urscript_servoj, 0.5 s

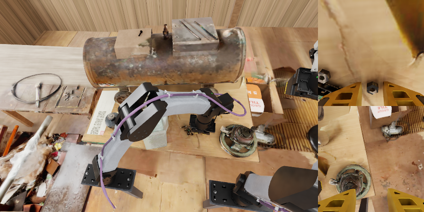R joints -24 77 96 -84 -5 -12, 254 -350 297, 43 -10 -90, -20 -98 1, 29. L joints -57 128 96 -57 -2 -52, 236 -106 12, 4 0 -100, -9 -100 0, 18. Camera -90 -20 694, 54 14 -83, 14 -99 -7
servoj([-0.4233, 1.3395, 1.6753, -1.4609, -0.0899, -0.2080]) # right
rq_move(175) # right
servoj([-0.9964, 2.2282, 1.6837, -1.0035, -0.0329, -0.9106]) # left
rq_move(206) # left

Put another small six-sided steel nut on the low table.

rq_move(176) # right
rq_move(248) # left
